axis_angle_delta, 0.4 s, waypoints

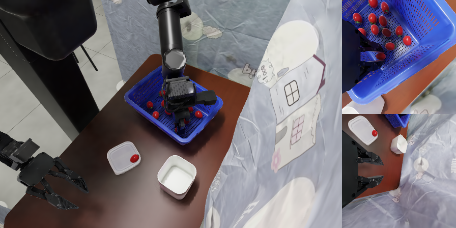R 160 -300 184, 78 0 -63, 10 -99 12, 40. L 264 111 30, 0 0 -100, 64 -77 0, 29. Camera 453 -306 803, -27 50 -82, 88 48 0

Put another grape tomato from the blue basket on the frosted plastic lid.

right position: 0.0 0.0 0.0; gripper: 3.9
left position: -0.2 -0.2 4.1; rotation: -0.17 0.89 -0.43 0.5; gripper: 2.3
